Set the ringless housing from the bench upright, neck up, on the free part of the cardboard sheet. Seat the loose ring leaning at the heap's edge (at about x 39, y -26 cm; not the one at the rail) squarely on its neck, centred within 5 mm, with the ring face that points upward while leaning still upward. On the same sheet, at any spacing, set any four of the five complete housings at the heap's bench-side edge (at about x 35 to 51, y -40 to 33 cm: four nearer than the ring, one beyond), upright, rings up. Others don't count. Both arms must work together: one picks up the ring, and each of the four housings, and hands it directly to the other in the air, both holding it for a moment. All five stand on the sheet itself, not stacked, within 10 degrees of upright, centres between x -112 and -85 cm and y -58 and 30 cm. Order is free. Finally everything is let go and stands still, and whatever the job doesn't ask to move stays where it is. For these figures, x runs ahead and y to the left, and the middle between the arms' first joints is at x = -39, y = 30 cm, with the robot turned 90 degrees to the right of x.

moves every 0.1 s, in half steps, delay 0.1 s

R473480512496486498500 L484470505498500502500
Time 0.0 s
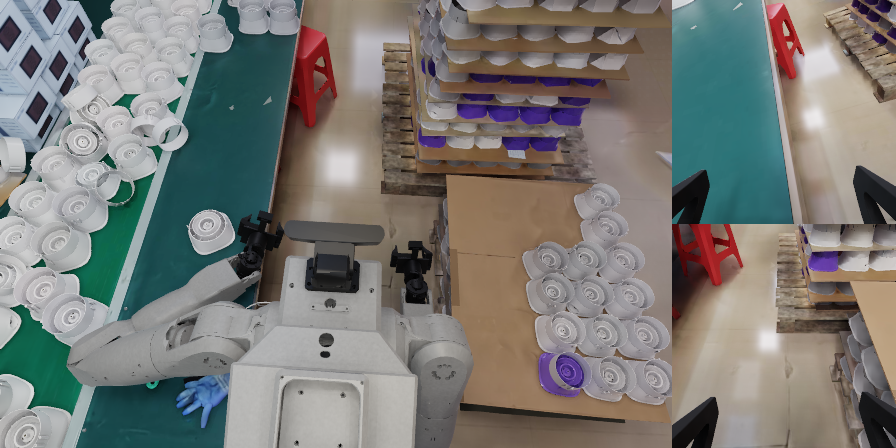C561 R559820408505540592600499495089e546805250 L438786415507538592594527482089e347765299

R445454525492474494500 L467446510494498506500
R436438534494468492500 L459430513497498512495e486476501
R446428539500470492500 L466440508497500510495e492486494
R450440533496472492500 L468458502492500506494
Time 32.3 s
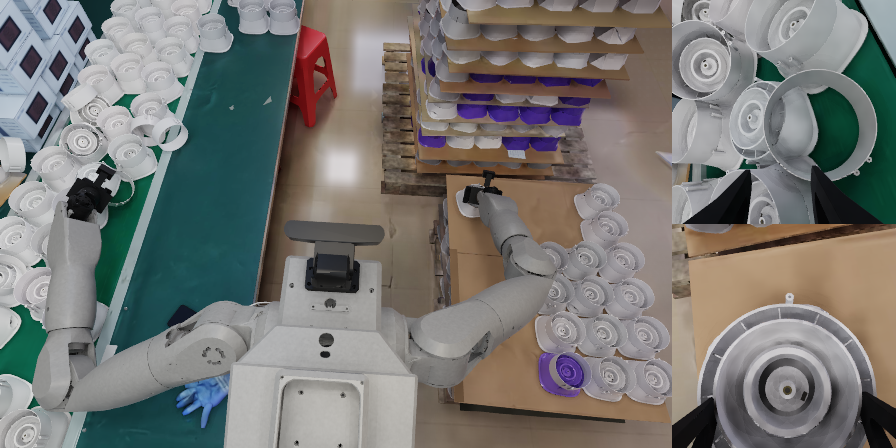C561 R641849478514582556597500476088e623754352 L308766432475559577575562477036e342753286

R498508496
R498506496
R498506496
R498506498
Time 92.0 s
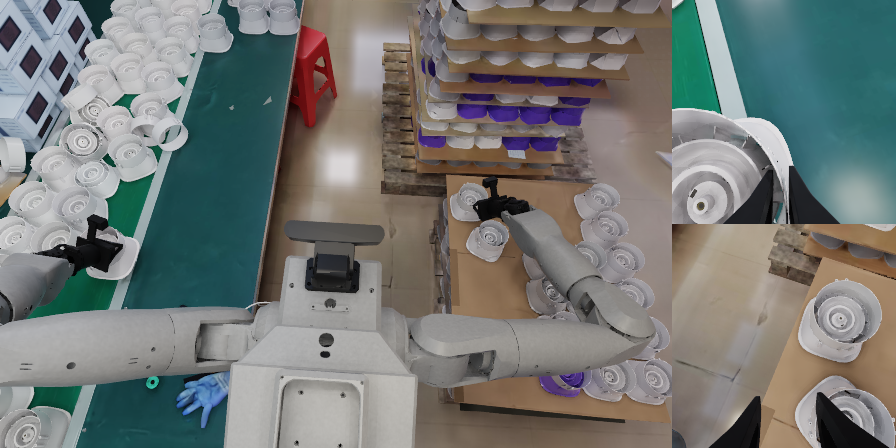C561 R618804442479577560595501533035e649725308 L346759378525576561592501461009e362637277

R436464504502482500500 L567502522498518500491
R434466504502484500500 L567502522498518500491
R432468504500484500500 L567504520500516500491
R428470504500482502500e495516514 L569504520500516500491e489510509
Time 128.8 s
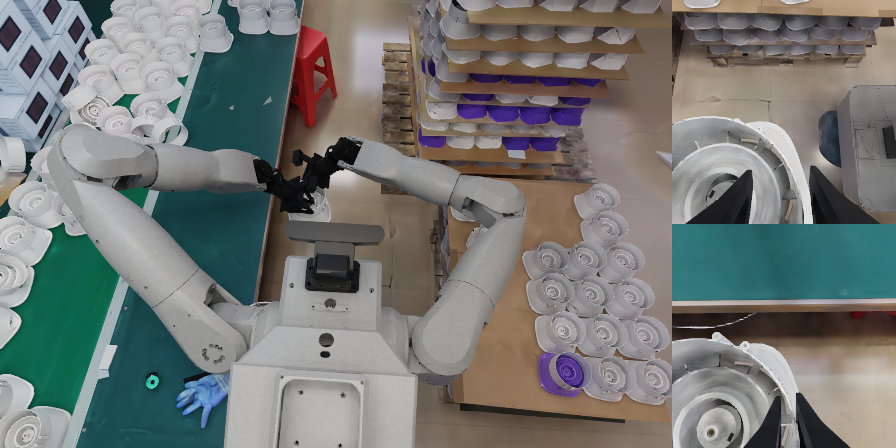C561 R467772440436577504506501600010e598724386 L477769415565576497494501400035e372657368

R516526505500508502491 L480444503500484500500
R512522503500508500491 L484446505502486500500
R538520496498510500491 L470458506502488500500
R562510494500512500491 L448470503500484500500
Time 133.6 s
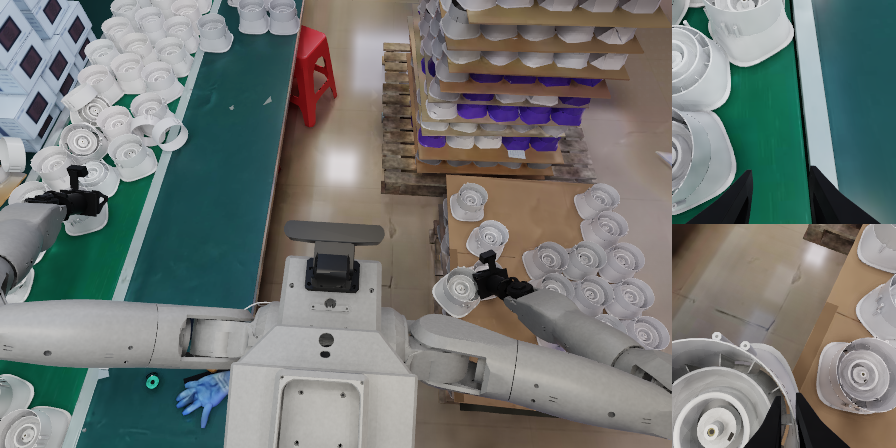C561 R610806372478576561594501534009e645690263 L314760416506575565600500491035e343660295

R574518457500516498491 L428512496498478500500
R568512464502516500491e492464498 L428512496498480500500
R566516468500516500491e495466510 L443514493498486500500
R570526460498516498491 L460514494498490500500
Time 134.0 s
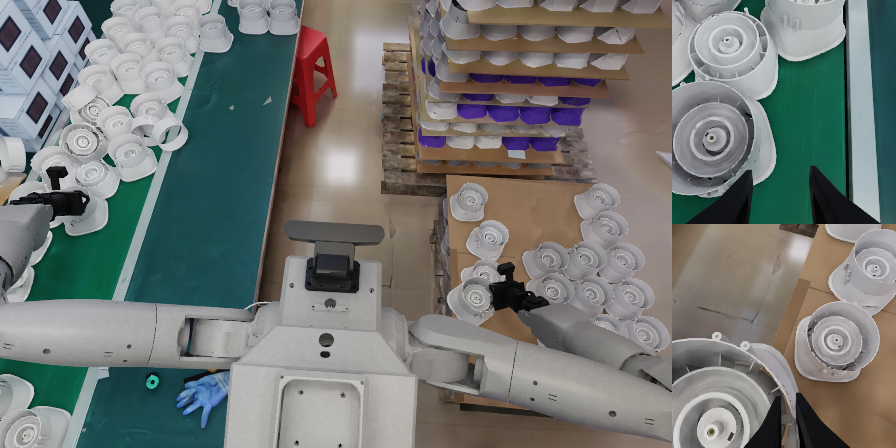C561 R622809366484576563597501524009e643685261 L301760416497575566600500504035e341662296

R569530456498516498491 L470510496498492500500
R566534464500516498491 L484508497
R563534476502516498491e508494528 L492506498
R559536482502516500491e512498539 L498506498
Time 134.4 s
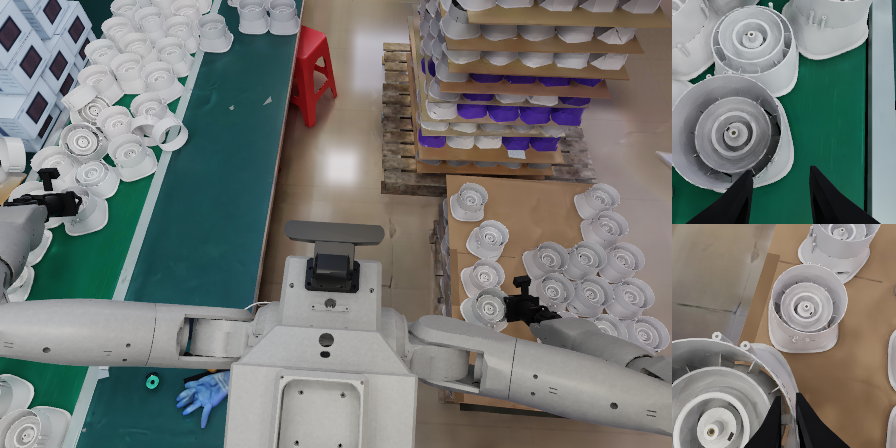C561 R636815358492576564599500513009e644683263 L297761416495576565600500508035e341664297

R557552477498514500491e517510543 L498506498
R550566473496514500491 L500506498
R547564479498514500491 L498504496
R542560491500512500491 L498502498
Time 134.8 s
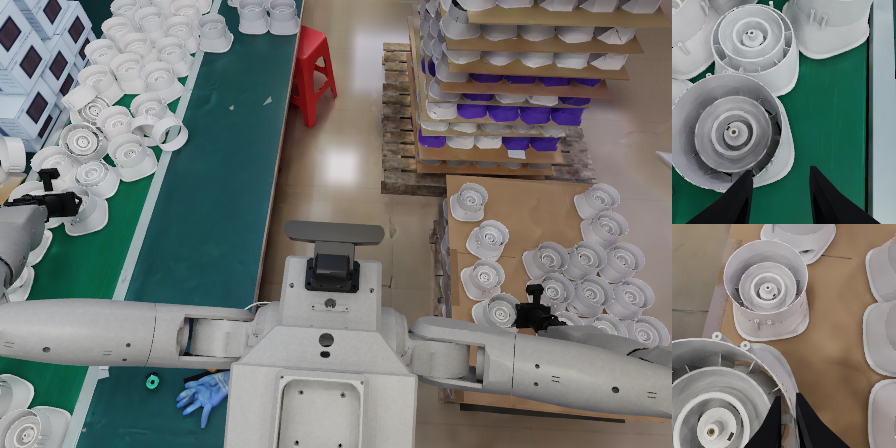C561 R647826353499578563600500502009e646686269 L297762416495576565600500508035e340664297

R536556504502510500491e517536545
R530550504502510500491e515532545 L500504498
R524548495500508500491e512528539
R519550483496506500491
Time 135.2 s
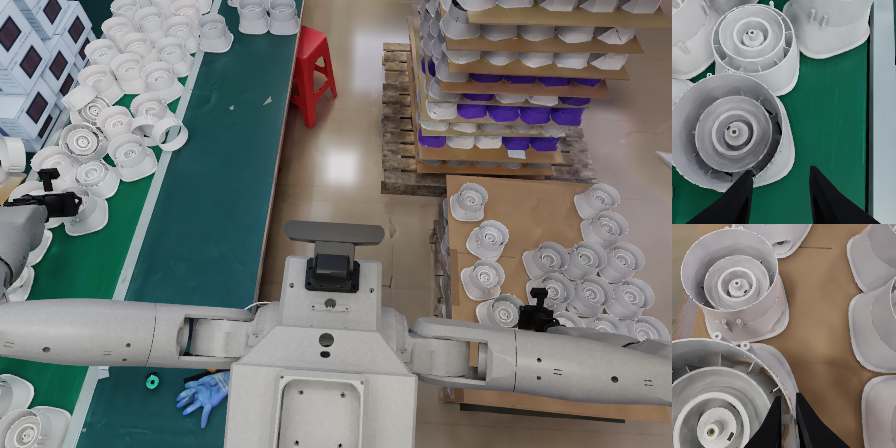C561 R653834356503576565600500496009e648692274 L297762416495576565600500508035e340664297

R513538487498506500491
R512524499
R512516505502504500491
R512514503
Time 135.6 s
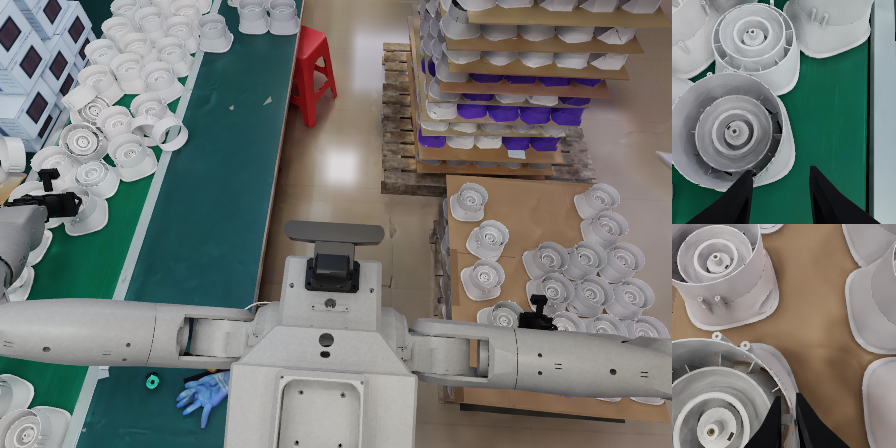C561 R655840353505577563600500492009e650697277 L297762416495576565600500508035e340664297

R510514499
R508514500502502498491e503508518
R508512502502504500491e503508518
R506514494
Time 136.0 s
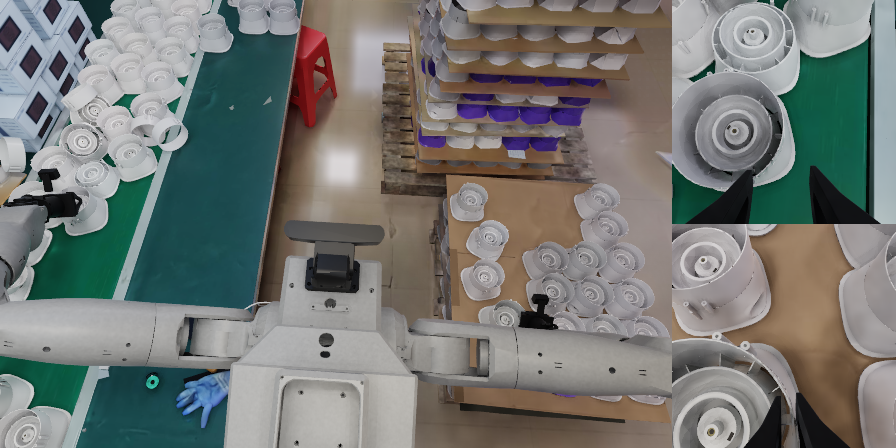C561 R657841355506576565600501491009e650698278 L297762416495576565600500508035e340664297

R503514488
R504506492
hold
R504500502
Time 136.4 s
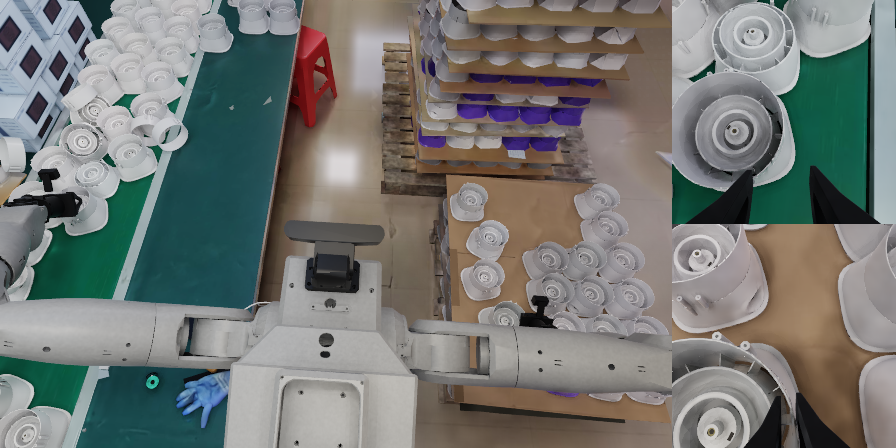C561 R657843353506577564599501490009e650700280 L297762416495576565600500508035e340665298

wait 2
R500520506 L497518522
R498540508 L495538546
R494536506 L498538540
R492526502 L502552534
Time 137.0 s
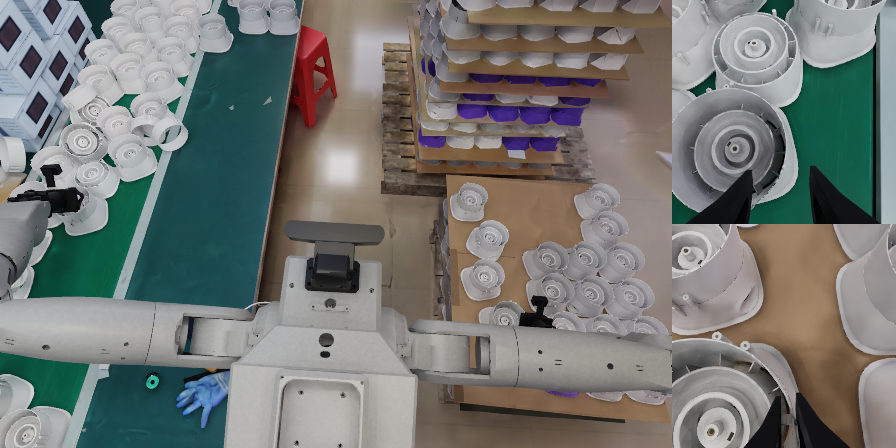C561 R658848355507577564599500489009e651703281 L297766423495575566600500508035e338670301

R496518500 L492554539
R504514500 L493540545
R504510498 L502544526
R502508498 L499546510
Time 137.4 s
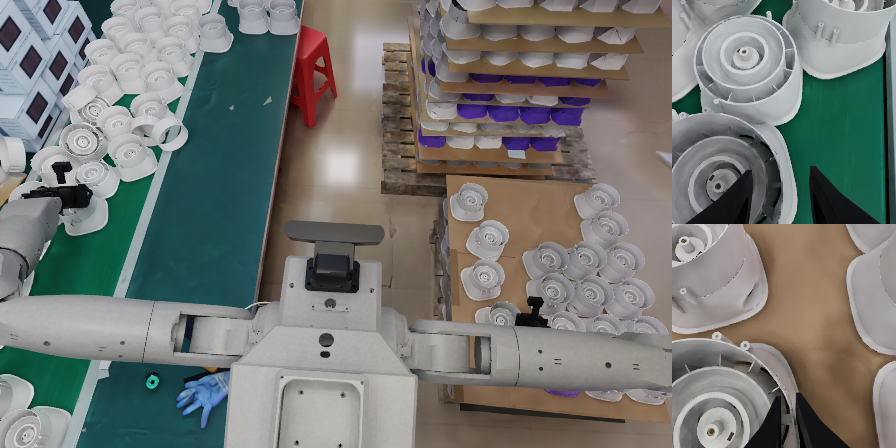C561 R657851355506576564599501490009e651706282 L297775430495576565600499508035e335680306

R500506498500500498527 L496538508
R500504500500500498527 L496532508
R500502498500500500522 L498520504
R500502498500500500505 L500508502
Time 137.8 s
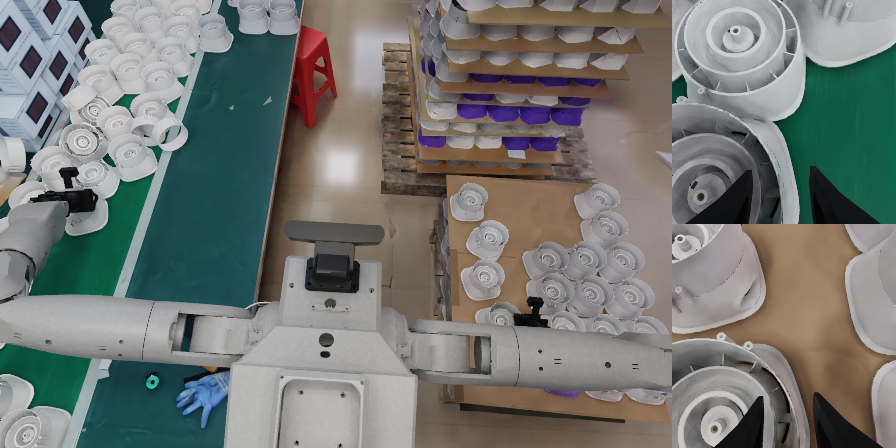C561 R657851356507576564599500490034e651707282 L296781431495577564600499508035e334685308

L498498502502500500465
L498494502502500500465
L500496502502500500480
L498496502500500502492
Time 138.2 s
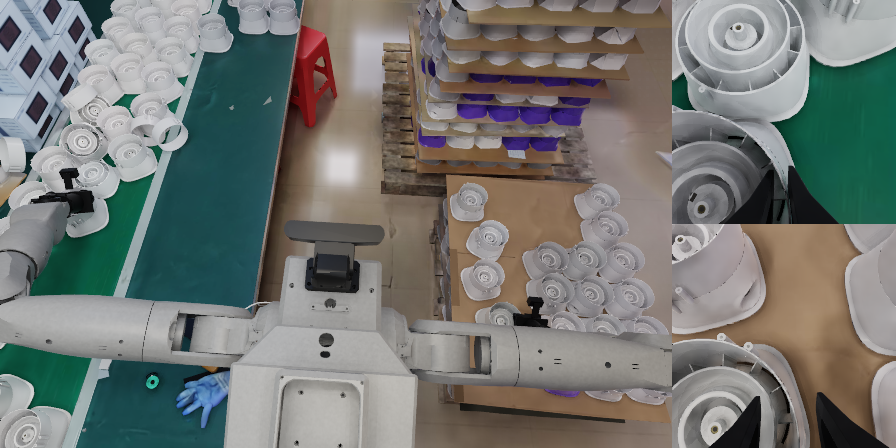C561 R657851356507576564599500490035e651707282 L295781431494576564600500509009e333686308

L500494502500500500492
L500496502502500500492
R500494498 L498494502
R500486498 L500494502
R502458498 L500490502
R502432498 L500486502
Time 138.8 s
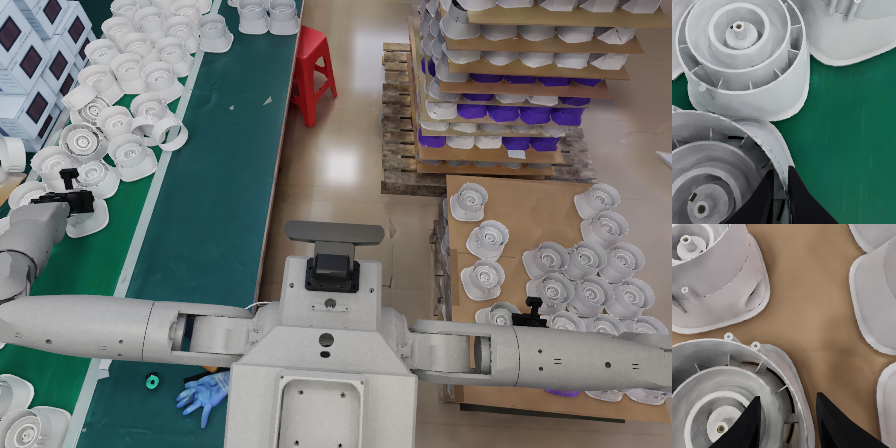C561 R655850355505576565599502490035e651704281 L295781431494576565600500509009e333686308

R512424497 L500484502
R514440501 L502460502
R508460502 L502440502
R500472500e496470502 L500428506
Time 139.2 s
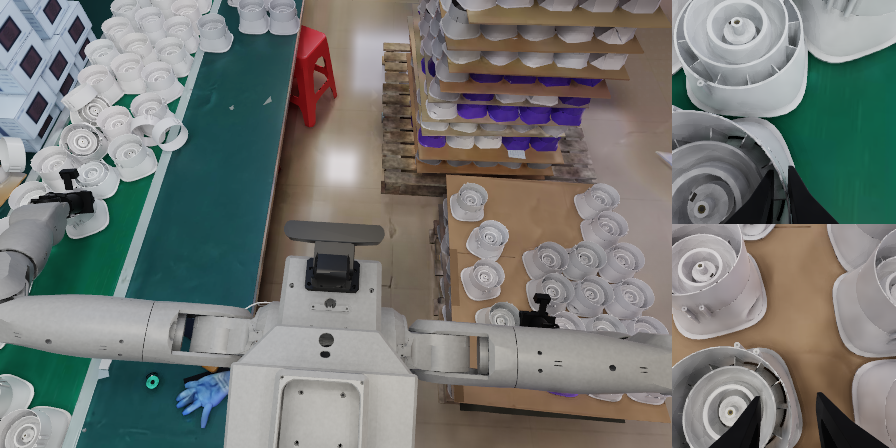C561 R658838354508576564599499489035e650695279 L297779429495577563600499509009e334683307

R494480500e498478504 L498436508
R498490494 L498450506
R503500486 L500462504
R504498498 L500464506
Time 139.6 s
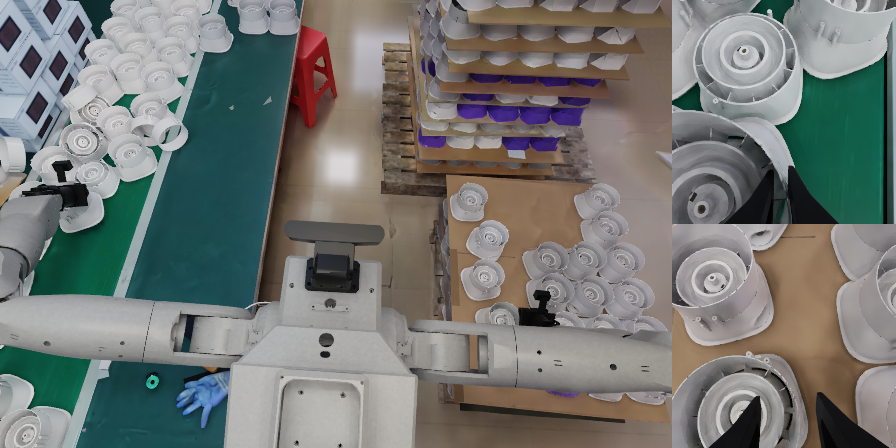C561 R656836355506576565600500490035e649693279 L296770430494577564600500509009e335678306

L502468506
R504498500 L500468506
R504498500 L500470506
L500470506
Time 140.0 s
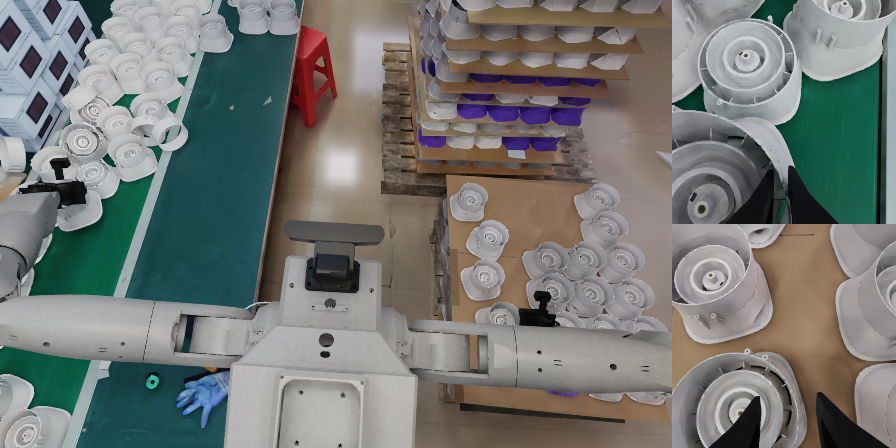C561 R656836355506576565599501490035e649693279 L296767430494577564600500509009e336676305

L502468506
L500474506
L498480506
L500486506
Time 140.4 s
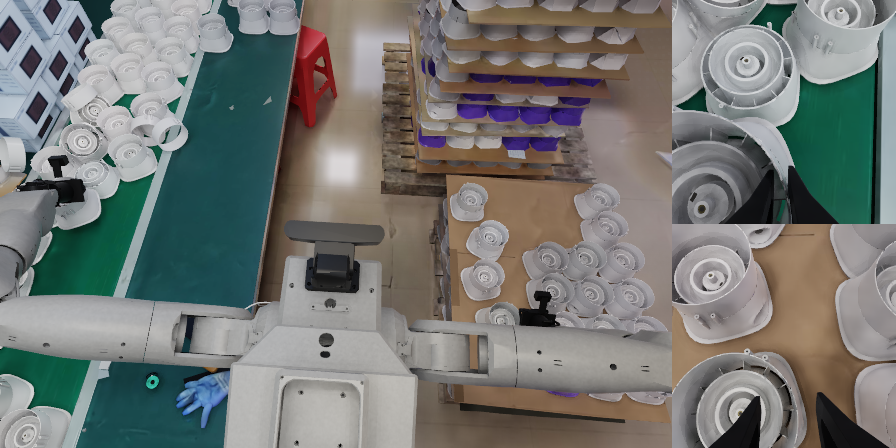C561 R656836355506576565599501490035e649693279 L297765430494577564600500509009e336675305

L500488504
L498486504
L498486504
L498486504
L498486504
L498486504
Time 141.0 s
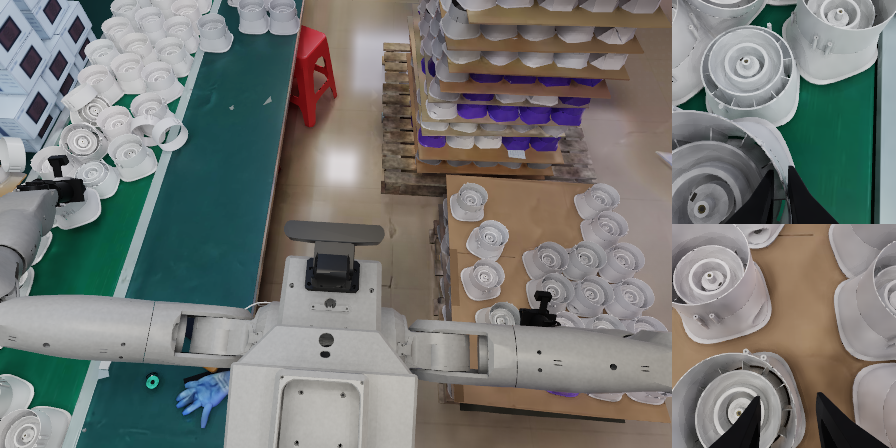C561 R657836355506576564599500490035e649693279 L297765430494577564600500509009e336675305

L498490504
L500494504
hold
hold
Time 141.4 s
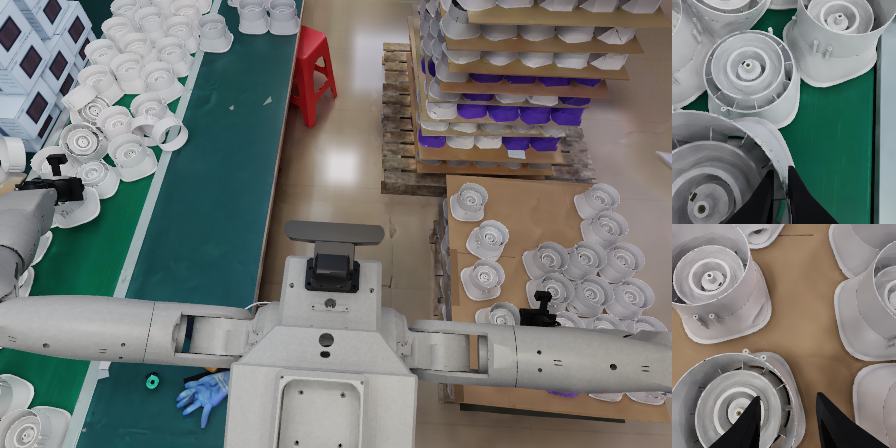C561 R657836355506576564599500490035e649691279 L297764430494576564600500509009e337674304

R476480501500494500500 L530494500500510500492
R454460501500488500500 L560494496500518500492
R456462503500488500500 L556494495500514500492
R460462500500488500500 L552492495500512502492
R454460499498486500500 L562494494500516502492
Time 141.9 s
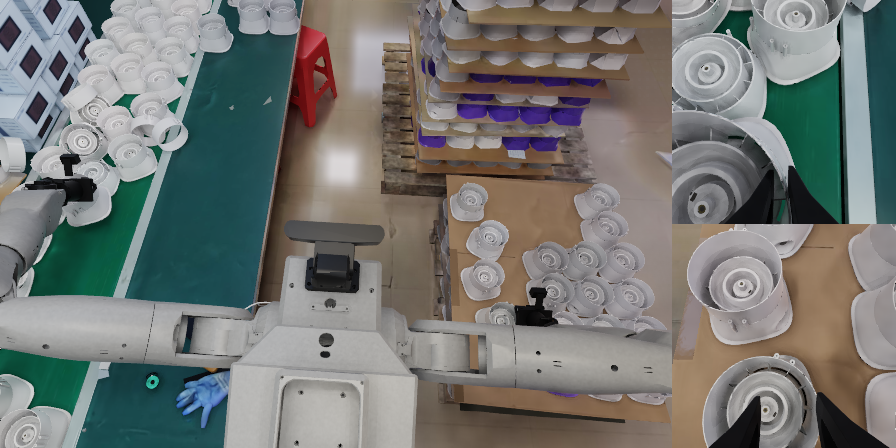C561 R650829356502576565600500497035e648686278 L309763430502576565600499499009e338671303

R440454500500484500500 L566490492500520502492
R444450503500486500500 L572488494500520500492
R444452501500486500500 L570492494500518500492
R444454503500484500500 L570492496500518500492
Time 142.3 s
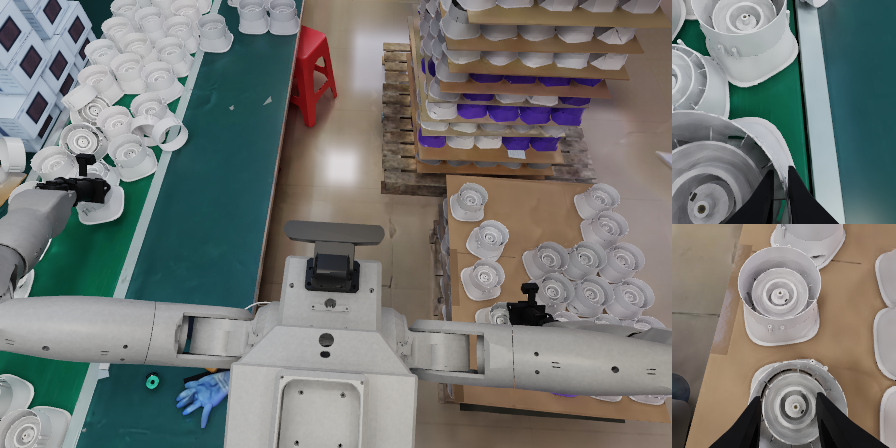C561 R637819357494576565600501508035e646678276 L322761428509576564599500486009e339667301

R442456506500484500500 L572492496500520500492
R440458508500484500500 L574492493500520500492
R440458510500484500500 L570492494500518500492
R441462514500484500500 L570492496500520500492
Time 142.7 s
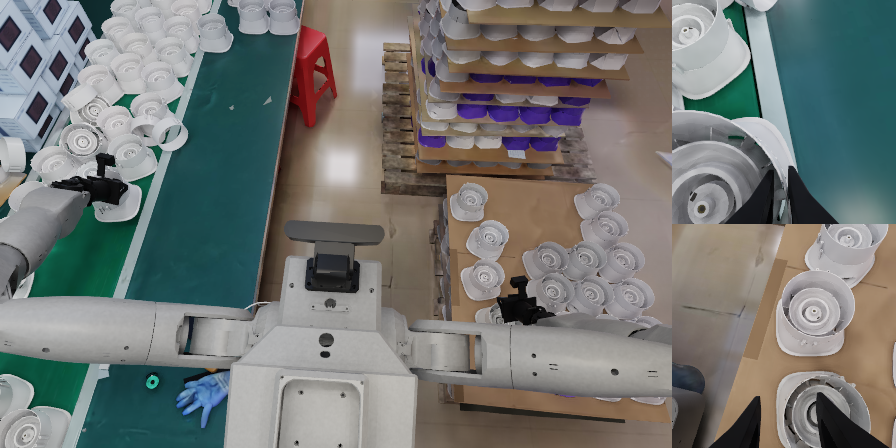C561 R626811359487576564598501519035e643672275 L337760427518576562596500472009e340664301

R439462516500484498500e491472509 L572494496502520502492
R437464516500484500500e493476508 L572494494502518500492
R437468516498484500500 L574498491500518500492
R439472516498486500500 L572496494500520500492
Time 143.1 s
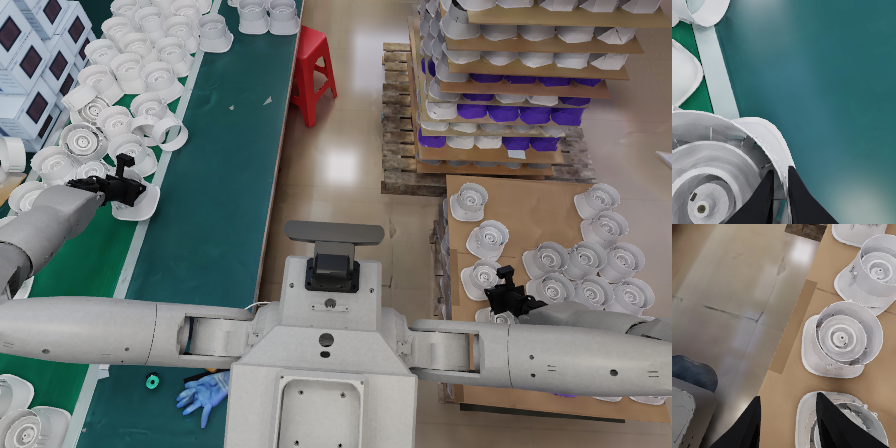C561 R614803362481577561595500530035e642668276 L351759426526576559591500459009e341662300

R437470524500484500500 L572496496500520500492
R435472526500484500500 L572502494500520500492e496508502
R438474530500484500500 L574506491498520500492e494512502
R436474530502484502500 L572506492498518500492
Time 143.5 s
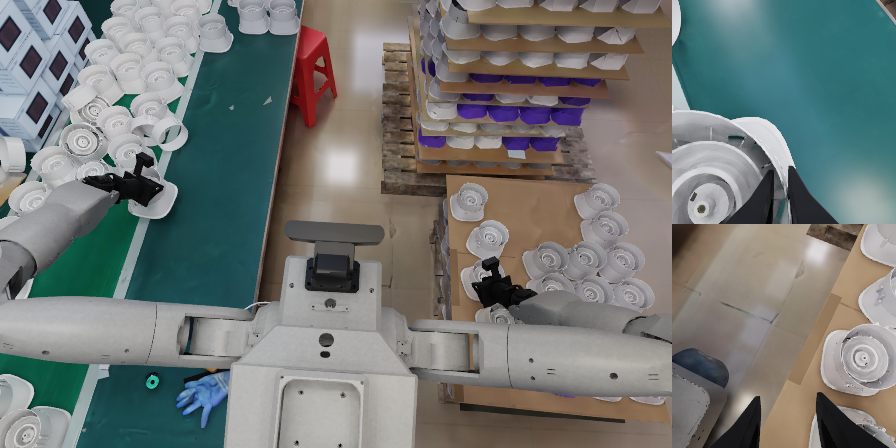C561 R603798368475577558592500540035e642667277 L365758425533576555585501447009e341662301

R434478532502484502500 L576504493500520498492
R432482534500484502500 L576504491500520498492
R432482536500484502500 L574508491500518500492
R432482534500484502500 L574512491498520500492
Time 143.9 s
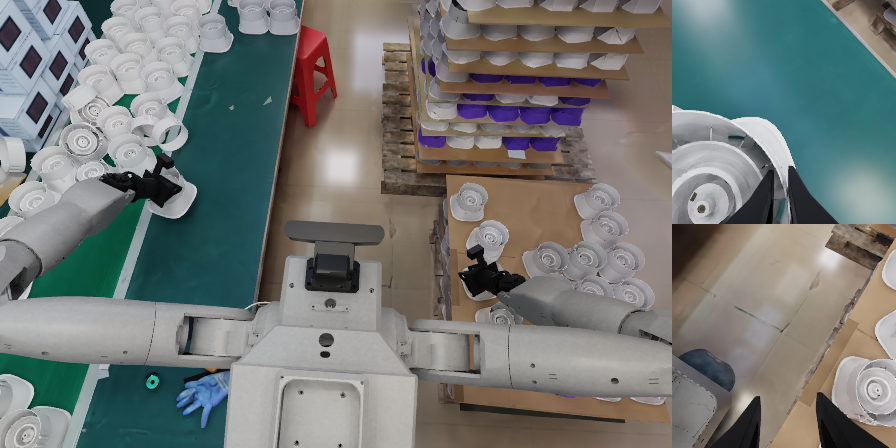C561 R591793375469577556587499549035e644671279 L380757425541575551577502436009e340665303

R432482534500484502500 L575514489498520498492
R432482534502484502500 L573514489498518498492
R432482534502484502500 L573516488496520500492
R430482536500484504500 L575514489498520500492
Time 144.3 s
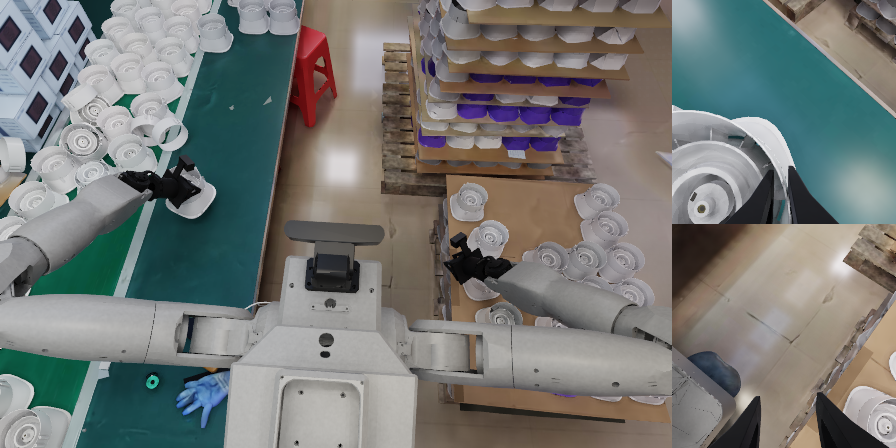C561 R580789382464577552581499558035e647679283 L394757423547576545567502426009e339668307

R430480536500484504500 L573516489498518498492
R432482536500484502500 L573520486496520498492
R432482536500484502500 L573520488496520498492
R432482536502484504500 L571520488498518498492
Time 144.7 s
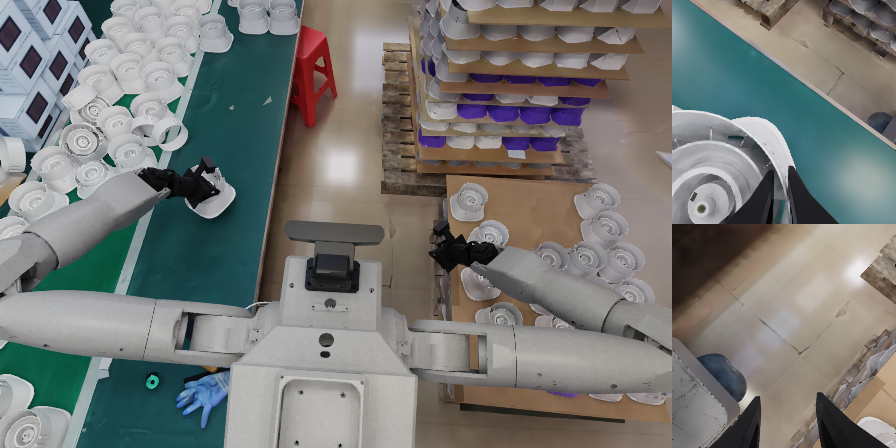C561 R567784389458578547574499567035e650692288 L409758423553576538556502417009e337674312

R434484536502484504500 L573522488498518498492
R436484536500486502500 L575524487496520498492
R455488525500492504500 L547520489496512498492
R453486523502490504500 L539526486494510498492e491550521
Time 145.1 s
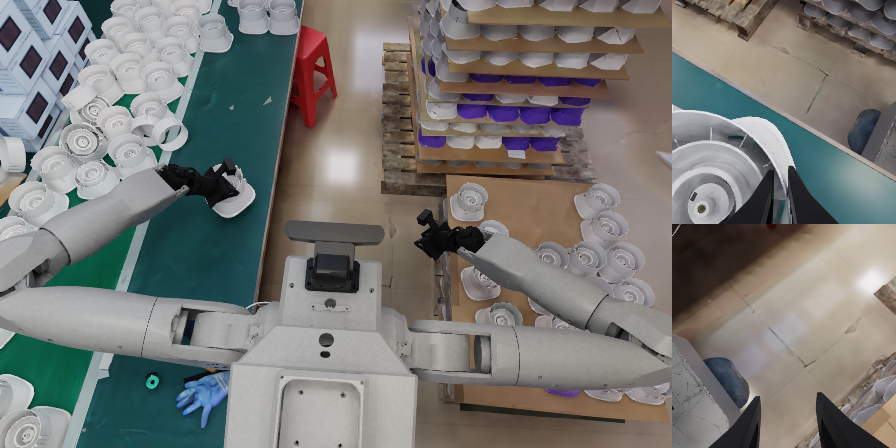C561 R556781396453577543568501573035e652707294 L423759421558575531545502411009e336682318

R473492514502492500500 L527520488496508500492e493538514
R460484529502492502500 L536510496500508498492
R467490518500494502500 L531518490496508498492
R454484531502490502500e486596537 L535516490498510498492
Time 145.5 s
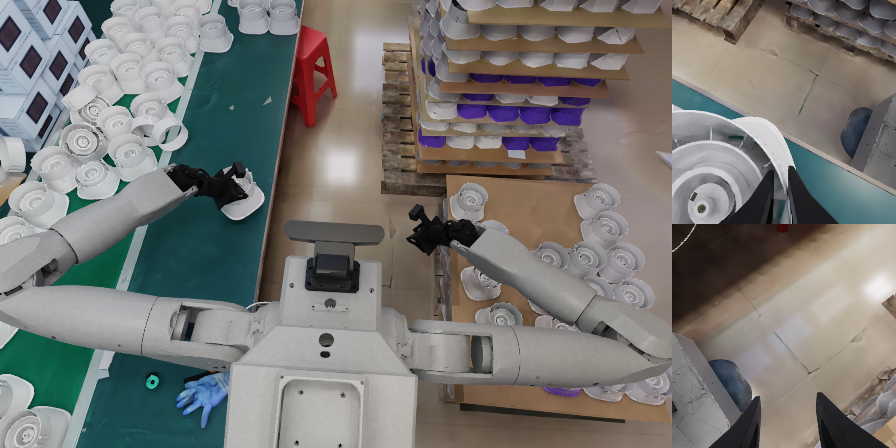C561 R551780399452578540564500577035e651719298 L428760421559576528540502408009e335687322

R463488520502492504500 L535522488496508500492
R454486527502490504500e482584539 L539522488496510500492
R467494514500492502500 L535522490496510500492
R458482529502490502500 L539522490496512500492
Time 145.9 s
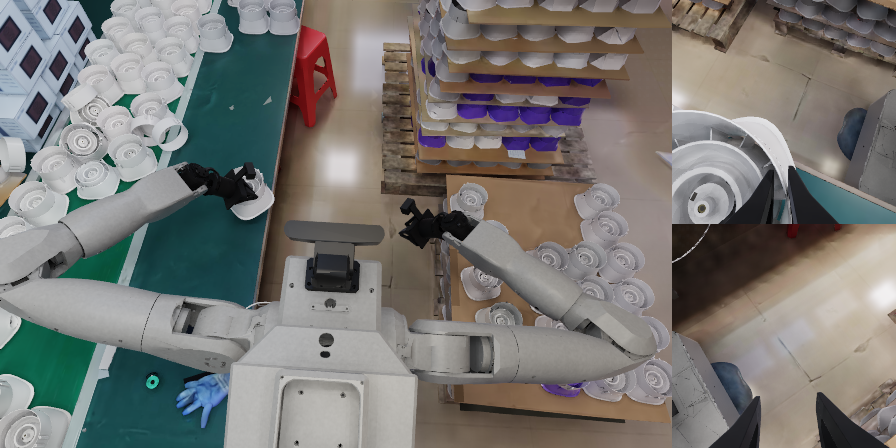C561 R545778402449577537560500580035e649731304 L436761420561575523533502406009e337687328

R467486520502492502500 L533520490496510500492
R458482533504492502500 L539520490496512502492
R465488520502494502500 L530516492498508502492
R456482527502492502500e481526555 L544516491498512500492
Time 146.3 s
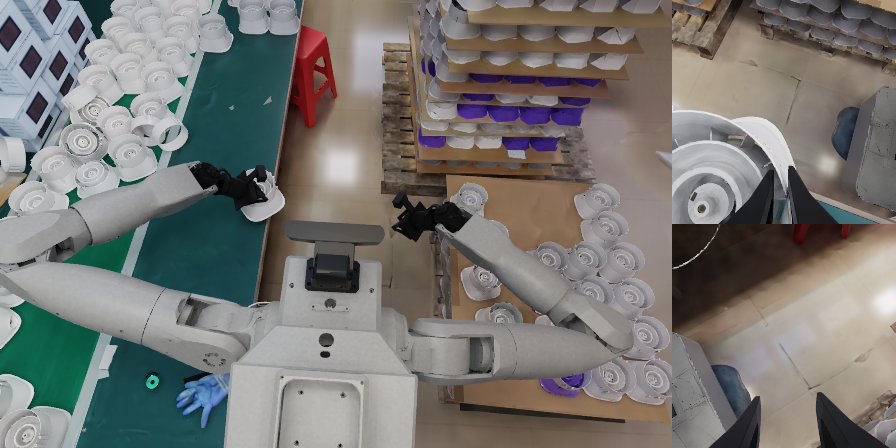C561 R539776407447577535555500583035e645740311 L444763419563576518526501403009e341681337

R444478531502486502500e476524572 L558518490498516500492
R435468546502482500500e470518596 L571522488498520500492
R421460559506480502500e465512614 L567526488498520504492
R410456562504478502500e460498627 L567524488496518502492
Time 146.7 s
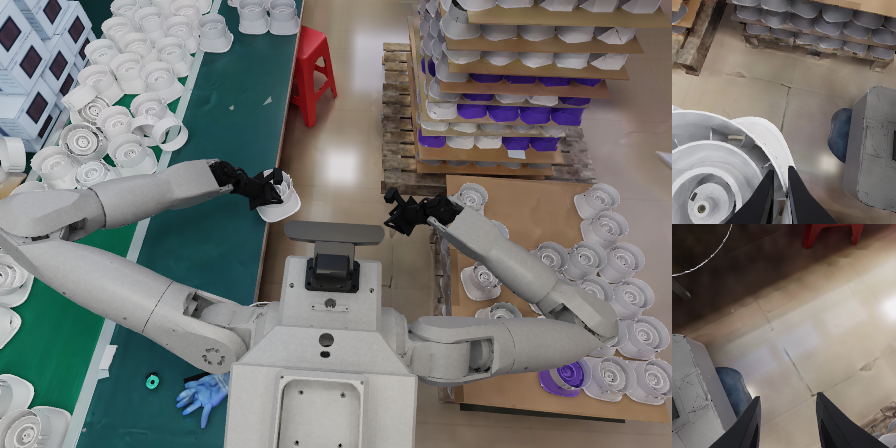C561 R532774410444577532550501586035e642744320 L457765417565575510513502401009e348675348

R402458564504476500500e456484639 L569522488496518502492
R396452570504474500500e451478647 L566522492498518502492
R386448575504472500500e441474656 L560520492498518502492
R379446578504468498500e432470664 L554520493498516500492e566462558
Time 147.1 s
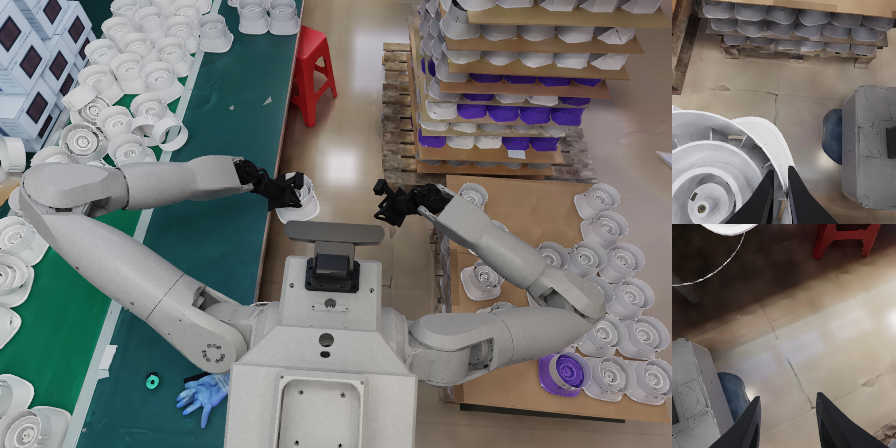C561 R524772415441576527544502590035e638744331 L471767415565576501500501400009e359669361

R375444580506468498500e426464667 L548518495498514500492e567460552
R369442582506466498500e420456667 L530512496500508502492
R367442582506466498500e414448666 L512502501
R369442582506466498500e412440660 Le514480503
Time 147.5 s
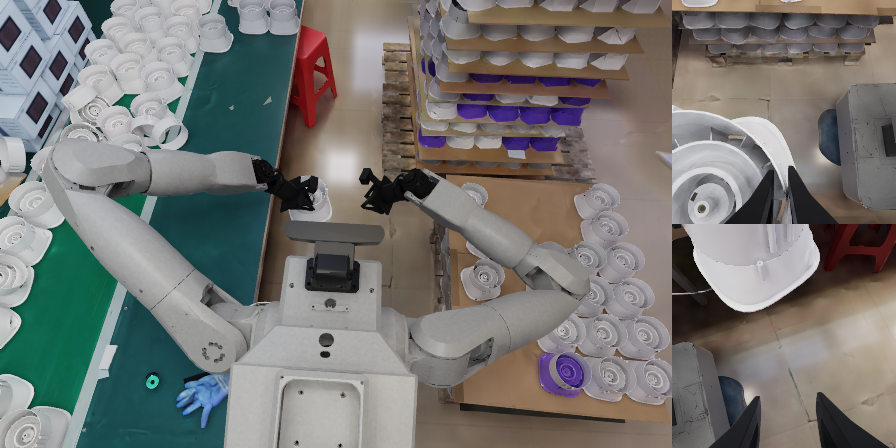C561 R513768422439577521535503594035e632742346 L478769414565576496493501400009e368664369

R369442580506466498500e407434654 L494504500e518476503
R371442578506468500500e405430646
R378444574506470500500e408428632 L508492504
R405454556506476500500e428432601
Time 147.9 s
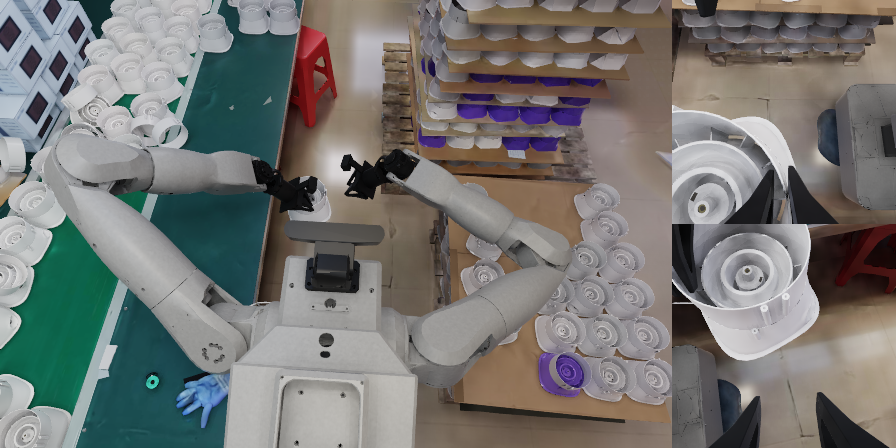C561 R499763431437576512522503597035e622735363 L477769414565576496494501400009e370661369

R421458547506480498500e439438580 Le516480503
R438464536504486500500e452448561 Le520476503
R454470527506490502500
R467482514504492502500 L502494502
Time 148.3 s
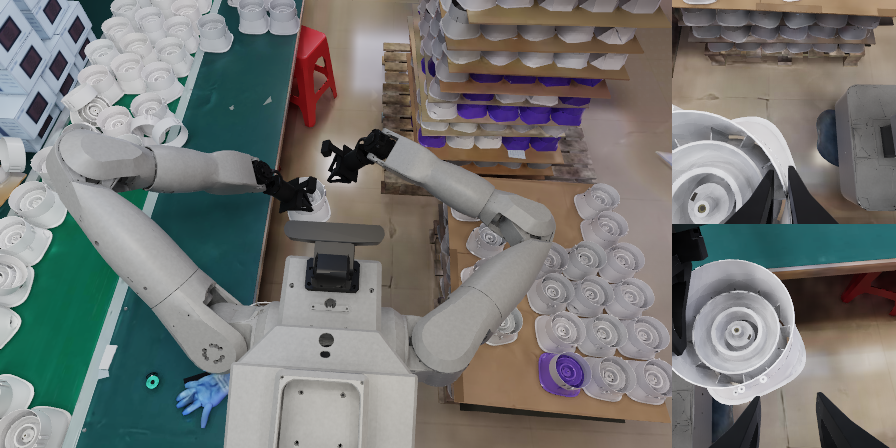C561 R486756438436576508512500599035e613726375 L477770414565576496494500400009e372658369

R479496511500494500500 L498498502
R483500511e485468517 Le514486501
R482498507502496500500e487462517 Le518482503
R481484509504494500500
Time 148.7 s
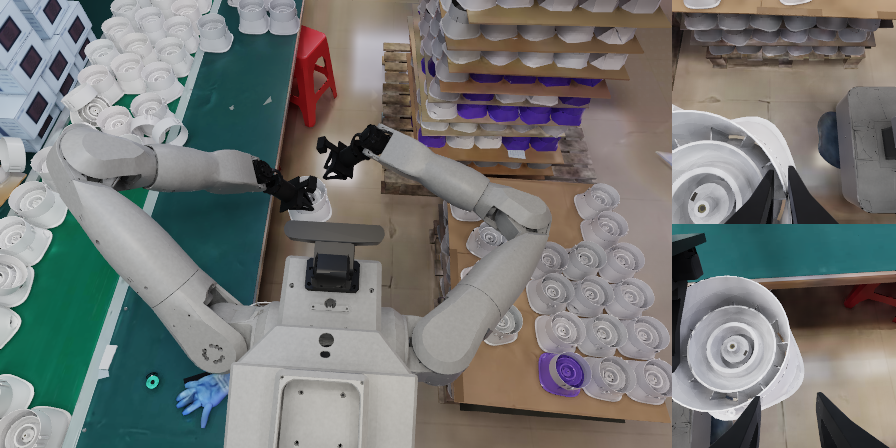C561 R484759439437577505510503599035e610723378 L476770414565576496495500400009e373657369

R479476511504494502500 L504496502
R481488509
R484496503e489474511
R490500501e494476506 Le512490501
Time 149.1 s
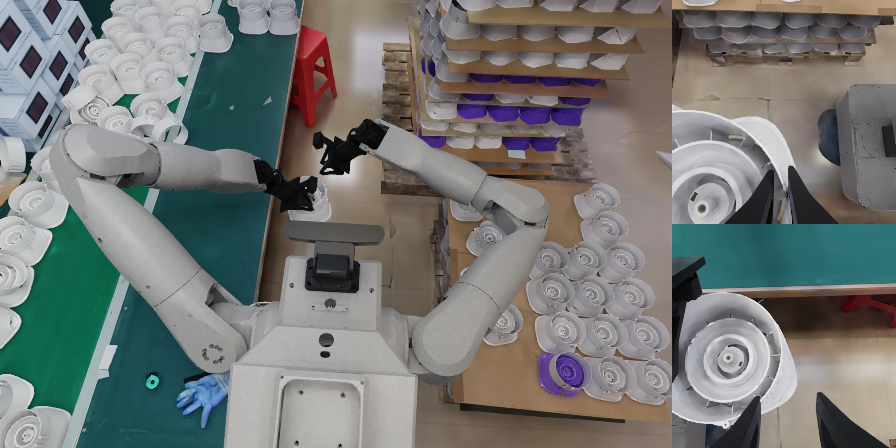C561 R482756441435576504508502600035e608719380 L477769414565576497494500400009e375655370

R494496502 Le512490501
R494488504
R494494500
R494500498
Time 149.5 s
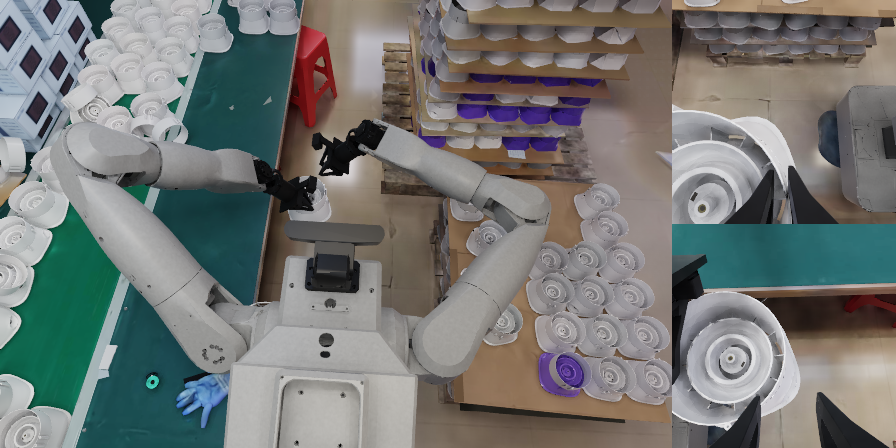C561 R482756441436577504508502600035e608717380 L477769414565576497495500400009e376654370

R494500498
R494500500
R494500500
R496500498
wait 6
R470512498
R446524497
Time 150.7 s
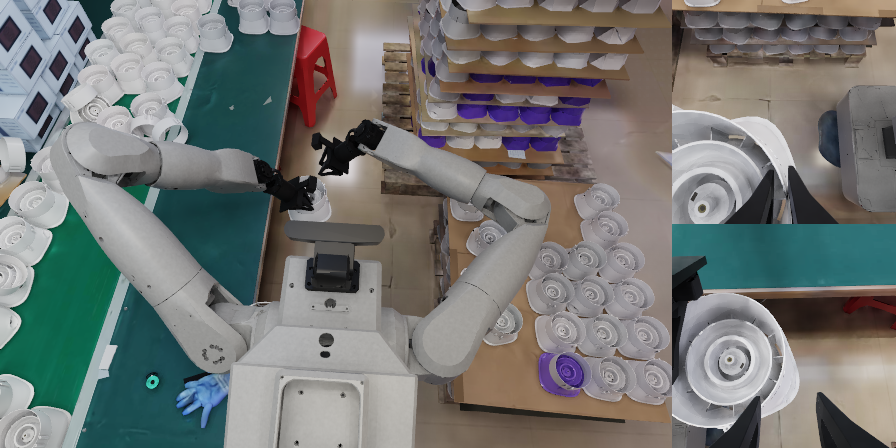C561 R480756442436576506508500600035e606717381 L477769415565576497495500400009e376654370

R447522491
R455528489
R468530494e475502516
R478526499e481498511
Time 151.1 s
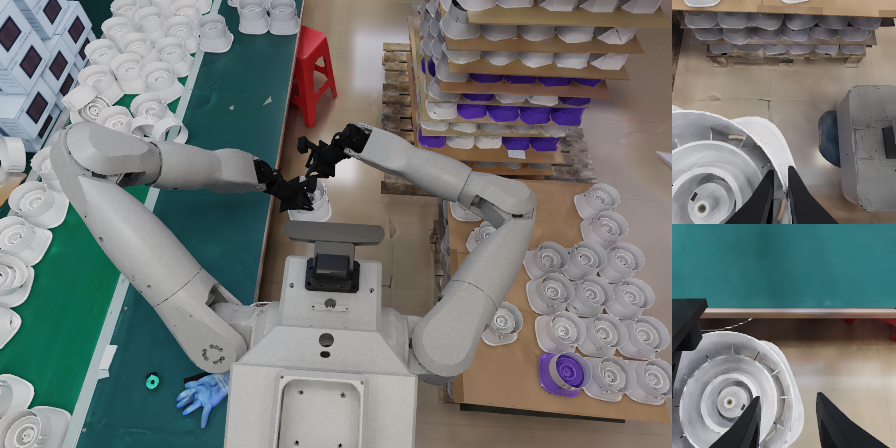C561 R470760441435576505507499600035e601719385 L477769415565576497495500400009e376654370

R484524499
R486516501
R488516499
R492514498
